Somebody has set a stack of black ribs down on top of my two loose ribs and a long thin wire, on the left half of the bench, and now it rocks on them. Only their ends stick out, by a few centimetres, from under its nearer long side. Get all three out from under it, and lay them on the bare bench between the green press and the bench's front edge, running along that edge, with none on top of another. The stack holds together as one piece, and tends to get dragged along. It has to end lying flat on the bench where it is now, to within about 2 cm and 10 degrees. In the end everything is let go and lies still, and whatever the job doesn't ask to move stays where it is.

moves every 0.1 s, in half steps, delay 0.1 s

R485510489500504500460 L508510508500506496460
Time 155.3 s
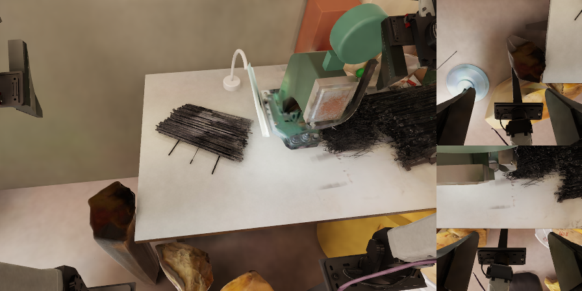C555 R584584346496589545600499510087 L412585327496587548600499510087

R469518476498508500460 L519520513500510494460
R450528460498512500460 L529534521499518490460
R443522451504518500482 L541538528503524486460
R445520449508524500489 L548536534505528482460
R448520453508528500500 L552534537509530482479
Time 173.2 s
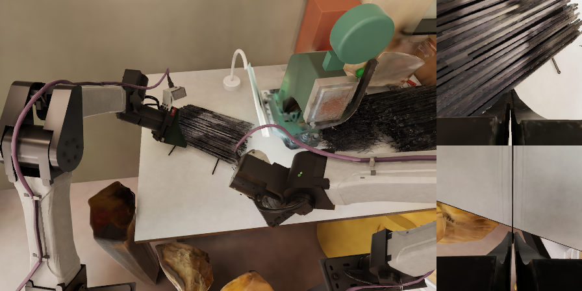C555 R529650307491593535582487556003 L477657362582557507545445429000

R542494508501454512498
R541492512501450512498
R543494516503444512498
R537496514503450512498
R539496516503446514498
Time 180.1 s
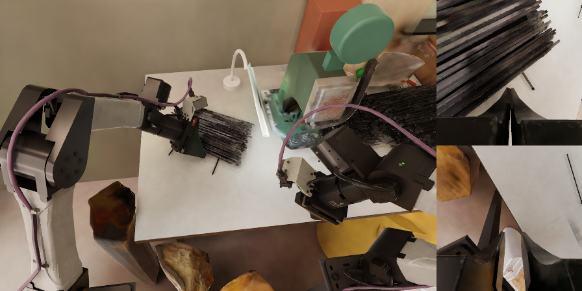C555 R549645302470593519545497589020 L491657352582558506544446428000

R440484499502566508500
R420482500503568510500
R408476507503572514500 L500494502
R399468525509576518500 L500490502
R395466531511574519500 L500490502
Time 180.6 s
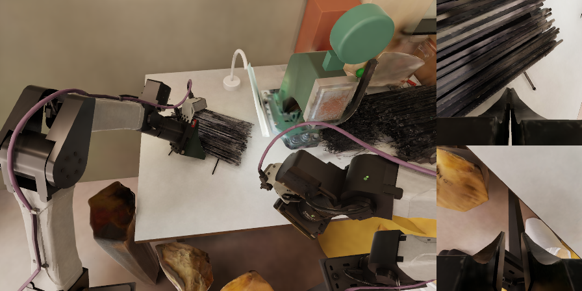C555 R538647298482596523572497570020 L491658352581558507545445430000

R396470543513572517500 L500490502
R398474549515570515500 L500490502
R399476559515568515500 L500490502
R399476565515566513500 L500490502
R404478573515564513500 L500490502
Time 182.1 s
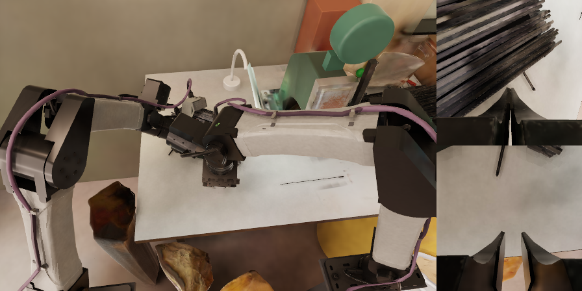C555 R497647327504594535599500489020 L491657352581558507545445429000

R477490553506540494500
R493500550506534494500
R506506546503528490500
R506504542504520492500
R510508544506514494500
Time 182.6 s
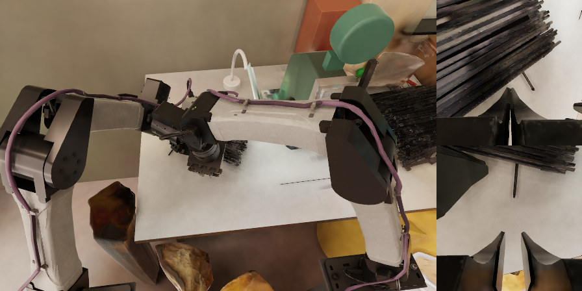C555 R490648335510594534596501471020 L491656352581558507545445429000

R518508537506508492500
R516510537506506494500
R512510533506504494500
R510510532506504496500
R506508532508502496500
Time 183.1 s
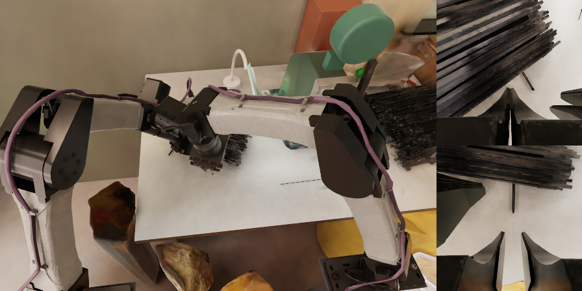C555 R493650339513594532594499467020 L491656352581558507545445429000

R504510534508500496500
R506512534508500496500
R506512536508500496500
R504508532508500498500
R503506526508500498500
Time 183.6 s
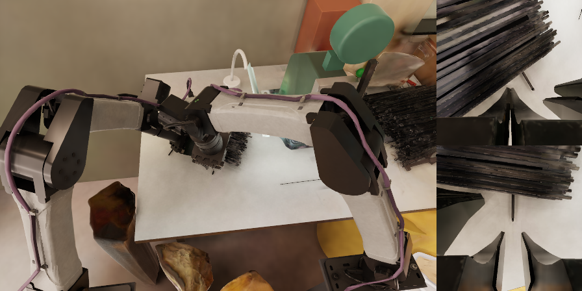C555 R494652342513594532594499466020 L491656352581558507545445429000

R501506522508500496500
R503506518506500496500
R505506518506500496500
R503504518506500496500
R503504518506500496500
R505504518506500496500
R505504518506500496500
R503504518506500496500
R503504518506500496500
R503504518506500496500
R503504518506500496500
R503504518506500496500
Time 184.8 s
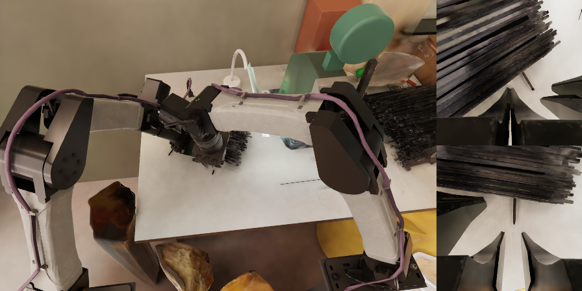C555 R494652342513594533594499467020 L491656352581558507545445429000

R503502516506502496500
R499496514506502500500
R497492510
R494490508
R494490508
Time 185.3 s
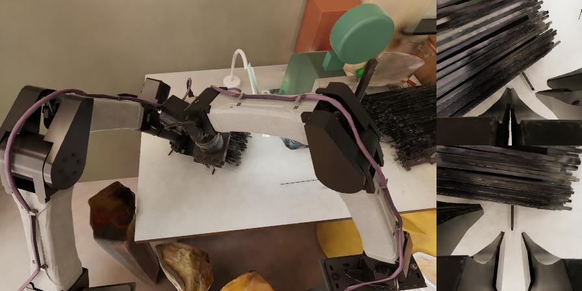C555 R495654343515593534594497467020 L491656352581558507545445429000

R496490506
R496490506
R496490506
R496490506
R496490506
R496490506
R496492506
R496492504
R496492502
R496492502
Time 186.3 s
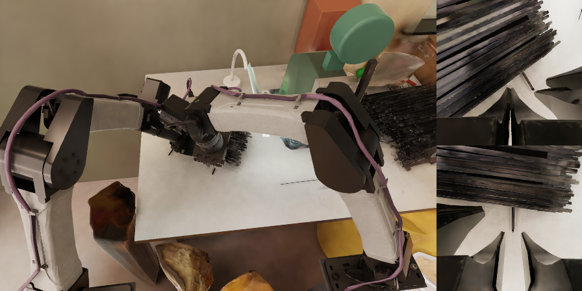C555 R494653344514593535594498467020 L491656352581558507545445429000

R496492500
R496492500
R496494500
R496494500
R496494500
R496494500
R496494500
R496494500
R498494500
R500496498
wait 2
R500510498500498500510 L502500504
R502522496500496500510 L504502506
R504522496500498500507 L506502508
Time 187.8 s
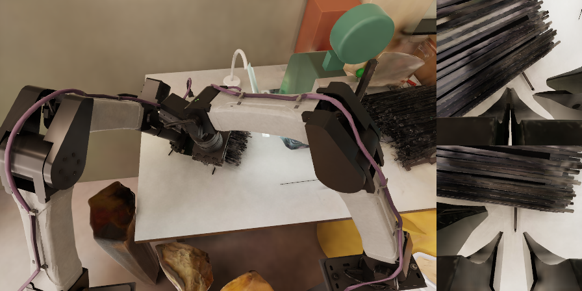C555 R493653345513592536594500467029 L491656352581558507545445429000

R510530492 L509502512
R510530492 L509504514
R510528492 L511504515
R510528492 L513506517
R510532492498498496500 L513508517
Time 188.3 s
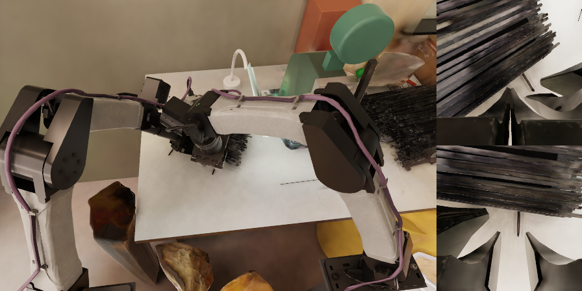C555 R493656345512592536594501467030 L491655353582557508545446428000

R511530489498498494500 L511512513
R511532489496498494500 L511518513
R511534489496498494500 L513522513494500500500
R511536489496498492500 L513524511494500500500
R513534487496498492500 L508526508492500502500
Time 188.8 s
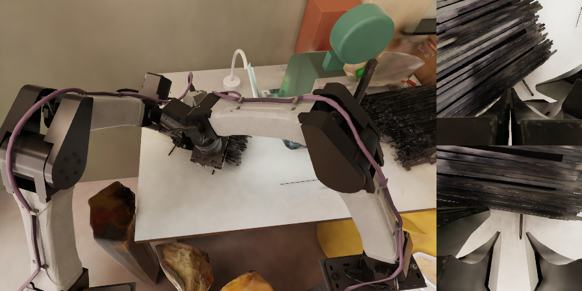C555 R493657345511592537594502467030 L493654355582556509544447428000

R515532487496498492500 L508526506492500502500
R515530487496498492500 L506524506494500502500
R515530487494498492500 L506524506
R513528487496498492500 L506526506
R513528487496498492500 L506524506
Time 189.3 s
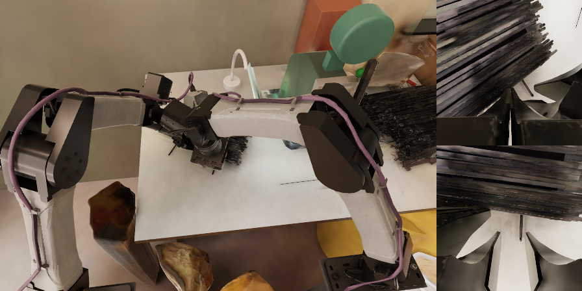C555 R493658345511592538594502467030 L493654355582557508544447428000

R513528487496498492500 L506524506
R515528487494498492500 L506526506
R515528485494498492500 L506524506
R513526487496498492500 L506526506
R511522489496498494500 L506526506
R509522490496498494500 L506524506
R509522490496498494500 L506524506
R509520490496498494500 L506526506
R511520489496498494500 L506524506
R509520490496498494500 L506524506
R509520490496498494500 L506524506
R509520490496498494500 L506524506
R509520490496498494500 L506524506
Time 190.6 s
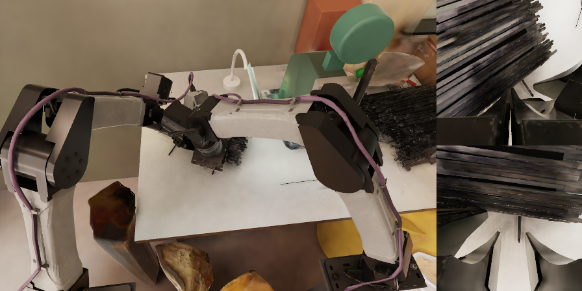C555 R493658345512592537594502467030 L493654355582557508544446428000

R509520490496498494500 L506522506
R509518490496498494500 L504516506
R508512494 L500506508
R508512494 L500502508
R508512494 L500502508
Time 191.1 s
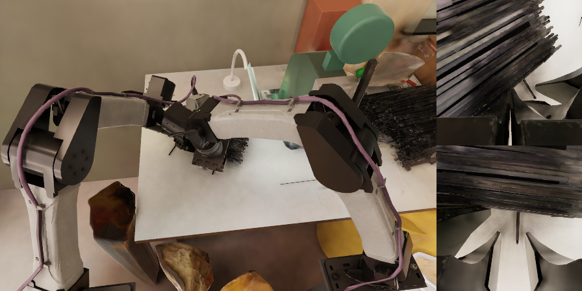C555 R494659345512592537594500467030 L494657355582557506544444430000

R508512494 L500502508
R508512494 L501502510
R508512494 L501502510
R508512494 L500502508
R506512494 L500502508
R506512494 L498502508
R506512494 L498502508
R508512494 L500502508
R508510494498500496470 L500502508
R508508494498500496470 L498502508
R504504496498500498485 L498502508
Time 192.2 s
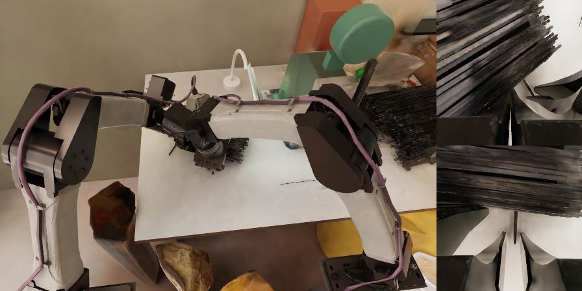C555 R495660345514592537595498468004 L494657355582557506544444430000

R500500496 L498502508
R500492496 L498502508
R500486496 L498502508
R500484498 L500502506
R500480496 L498502508
R493482480 L498502506
R486482465 L500502506
R481482449 L498502506
R474482431 L498502508
R468482414 L500502506
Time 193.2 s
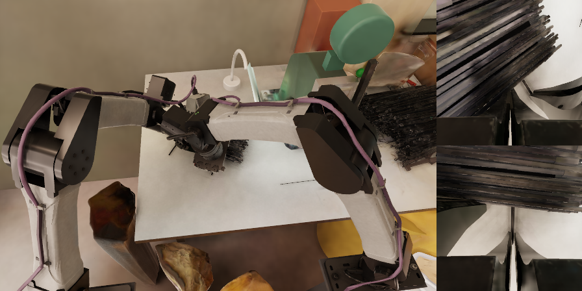C555 R494659342515591538595498468003 L494657355582557506544444430000

R465484404494500504498 L500500506
R467484394492498504498 L500500506
R468482385490498504498 L500500504
R477484401486498505498 L500500504
R480482391484494505498 L498500504
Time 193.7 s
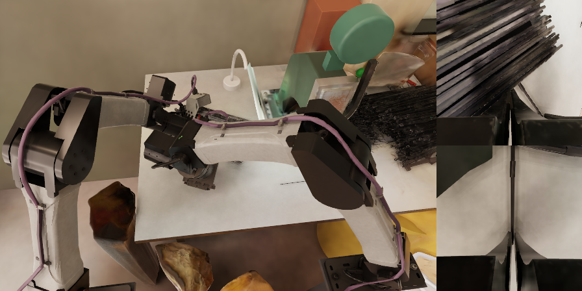C555 R488659330516588544596498471004 L494657355582558506545445430000

R484484385482492505498 L500500504
R488484386482492505498 L500500504
R494484376480486505498 L500500504
R501484370478482505498
R504484380478484505498
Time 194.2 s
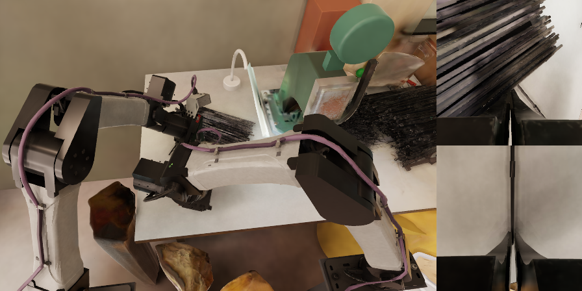C555 R487659317513588546597497478004 L494657355581558507545445430000

R523478395480476507498
R544474416482470507498
R545474436482474507498
R545470448484468507498
R544464458489462511498
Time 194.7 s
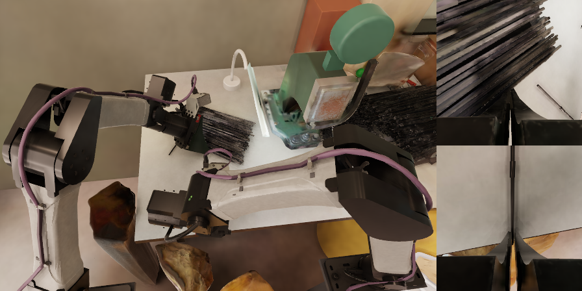C555 R497659303509590542600493494004 L494657356581558507545445430000

R542462462489464511498
R544456466491460510498
R535450472491458516498
R529450477493462516498
R531446482493460518498
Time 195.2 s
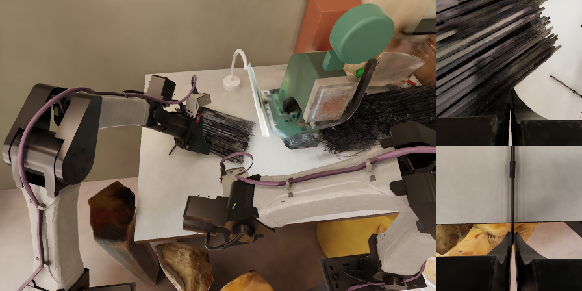C555 R514658298503592539598489517004 L494657356581558507545445430000

R533446488495456518498
R530452490495462516498
R534450498495460516498 L492492492
R538454504495458516498 L485484485
R536458502497464514498 L483482483
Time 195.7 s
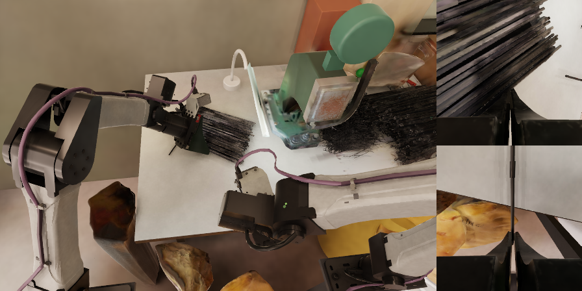C555 R526654297494593536591491539004 L494657356581558507545445430000

R538462504497458516498 L477476475
R542468508497454514498 L469466474
R538474506497460512498 L469462476
R537472510497456514498 L463458482503494510500
R541474512497450512498 L463464482501488520500
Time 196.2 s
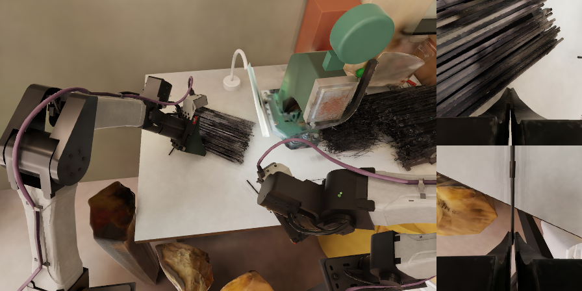C555 R540652300485593532580493559004 L490656355580559509547448429000

R537478510497458512498 L465472480499488522500
R537476512499452512498 L457478484499482528500
R543478516497444510498 L447484487498478534500
R535478512499454510498 L453486484496480530500
R537478514499446512498 L447484487496476534500
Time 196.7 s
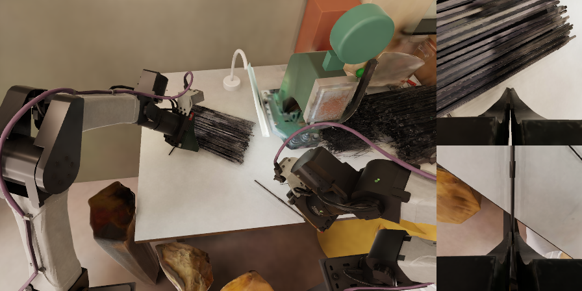C555 R552652305480594528570494571004 L484655357570569518559458431000

R537480516499438512498 L443484489496474538500
R529480517501450514498 L453480486496478530500
R525478521503442516498 L451474490500476532500
R525478527503434516498 L448470495502474536500
R517476525505448516498 L458468494502478530500
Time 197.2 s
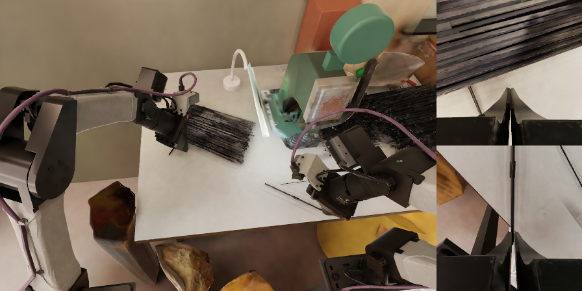C555 R564652309474595518551497586004 L476657358552582525574471439000

R514476537507442516498 L454466498502476534500
R513472551511436519498 L448466501504472538500
R528472573515436519498 L440464503504470542500
R528476577515432519498 L436466501504468544500
R509474558517444517498 L448464499504474534500
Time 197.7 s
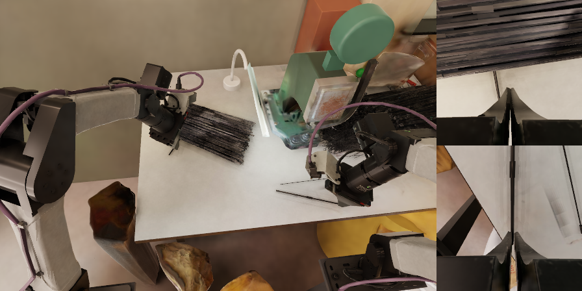C555 R575656317468595503521504598004 L468657361528590533586492450000

R505476556519448517498 L464468492503482522500
R503480550517454515498 L475472485501488512500
R507484552513460515498 L481472485500492508500
R504480544513470513498 L485470485500492506500
R502482536510476509498 L487470485500494504500
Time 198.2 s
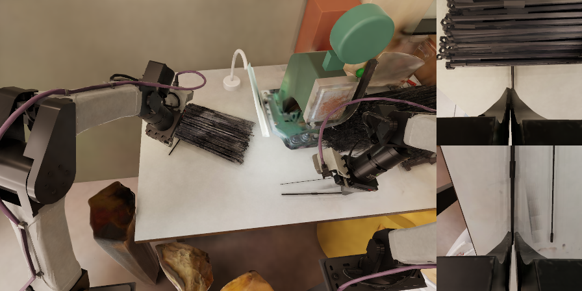C555 R579658324464593498497501600004 L466656362521592534588497453000

R502482532510480507498 L489470485500494504500
R501484528508484508498 L491470484500494502500
R503484526508488506498 L491470484500494502500
R501486522508494506498 L491470484500494502500
R497488522508496504498 L491470484
